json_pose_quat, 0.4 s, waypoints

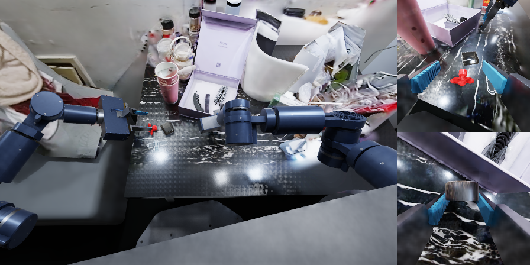R 518 -178 27, 34 1 -94, 4 -100 0, 42. L 578 90 76, 10 -81 -58, -99 -12 1, 69. Base. Head -12 62. Camera 152 -16 705, 47 -12 -88, -21 -98 2
{"right": {"position": [0.518, -0.178, 0.027], "rotation": [0.002, -0.984, -0.018, -0.175], "gripper": 0.042}, "left": {"position": [0.578, 0.090, 0.076], "rotation": [0.307, 0.667, -0.586, 0.344], "gripper": 0.069}, "base": [0.000, 0.000, 0.000], "head": [-0.207, 1.083]}

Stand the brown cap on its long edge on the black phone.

{"right": {"position": [0.519, -0.185, 0.100], "rotation": [0.002, -0.985, -0.006, -0.174], "gripper": 0.036}, "left": {"rotation": [0.308, 0.667, -0.585, 0.344]}, "head": [-0.207, 1.081]}
